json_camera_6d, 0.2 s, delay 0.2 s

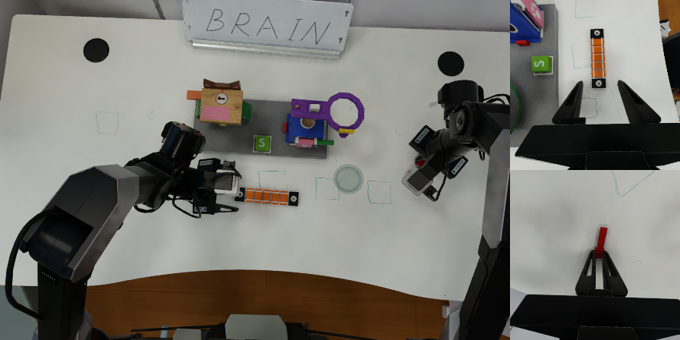R 357 -18 952, -5 24 97, -74 -67 12, 16. L -44 46 915, 70 19 69, -10 98 -18, 65. Camera 951, 0 -17 -99
{"right": {"position": [0.357, -0.018, 0.952], "rotation": [-0.676, 0.707, -0.209, -0.735, -0.667, 0.120], "gripper": 0.016}, "left": {"position": [-0.044, 0.046, 0.915], "rotation": [0.712, -0.055, -0.700, -0.097, 0.980, -0.176], "gripper": 0.065}}

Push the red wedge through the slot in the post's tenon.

{"right": {"position": [0.358, -0.020, 0.948], "rotation": [-0.853, 0.493, -0.170, -0.516, -0.845, 0.141], "gripper": 0.000}, "left": {"position": [-0.043, 0.046, 0.915], "rotation": [0.712, -0.055, -0.700, -0.097, 0.980, -0.176], "gripper": 0.065}}
